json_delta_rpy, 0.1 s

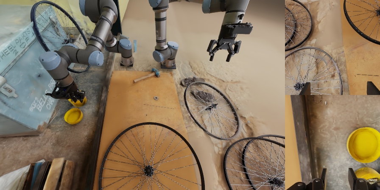R 655 -438 205, 6 0 -100, 1 -100 0, 38. L 494 379 446, 47 2 -88, 1 -100 -1, 88. Camera 1025 -19 831, -58 -1 -81, -6 100 3

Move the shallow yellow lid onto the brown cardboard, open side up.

{"right": {"position": {"x": 3.6, "y": -6.4, "z": -20.4}, "rotation": {"roll": 0.1, "pitch": 0.2, "yaw": 0.0}, "grip": 0.36}, "left": {"position": {"x": 5.2, "y": 3.8, "z": 0.1}}}
